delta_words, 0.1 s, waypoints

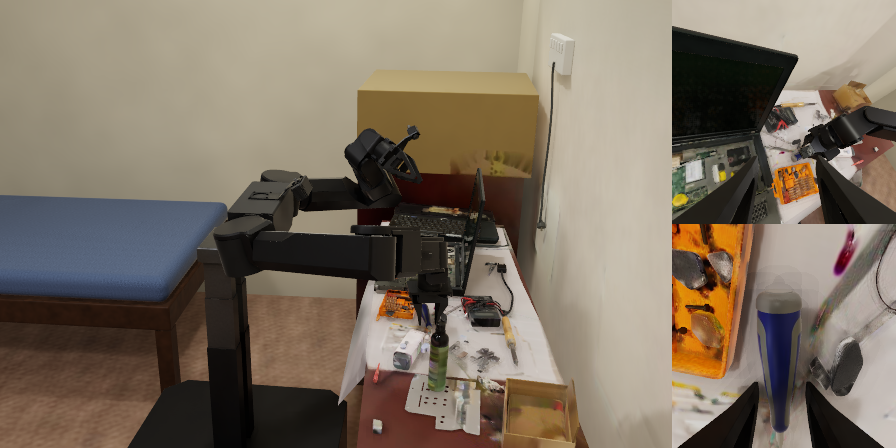R 222 795 1502, 1 100 0, 100 -1 2, 36. L 209 518 1781, 64 42 -64, -45 -47 -76, 44. Base. Camera 807, 0 34 94, 100 0 0

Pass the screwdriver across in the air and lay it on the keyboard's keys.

R left 2 down 2 away 1 ccw 1 close 36 L right 0 tipaway 0 B500500500
